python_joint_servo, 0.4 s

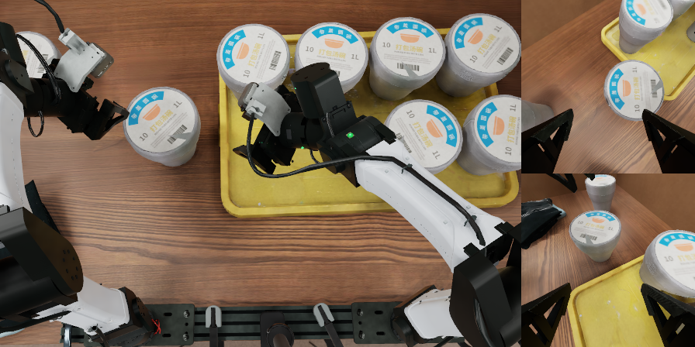R joints 31 92 63 -17 -27 -23, 328 35 180, 31 72 -63, 91 -41 -3, 93. L joints 19 100 87 -64 33 56, 377 289 202, 38 -44 -82, -67 -74 8, 94. Camera 19 16 897, 30 1 -95, -1 -100 -1
right.servo_j([0.547, 1.598, 1.097, -0.293, -0.470, -0.397])
right.gripper.move(0.093)
left.servo_j([0.324, 1.739, 1.524, -1.109, 0.568, 0.985])
left.gripper.move(0.094)

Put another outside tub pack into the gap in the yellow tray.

right.servo_j([0.637, 1.750, 1.216, -0.226, -0.437, -0.365])
left.servo_j([0.458, 1.802, 1.490, -1.260, 0.801, 1.574])
left.gripper.move(0.093)
